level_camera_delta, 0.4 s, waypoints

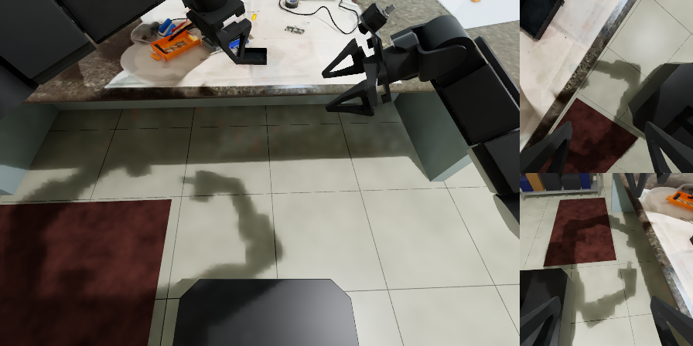R 134 296 354, -85 53 5, 6 0 100, 89. L -65 275 446, 16 98 13, 61 1 -79, 73. Base. Camera 438, 0 87 50, 100 0 0

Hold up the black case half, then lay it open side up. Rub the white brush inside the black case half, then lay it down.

R500500500500500500499 L500500500500500500499 B520504500
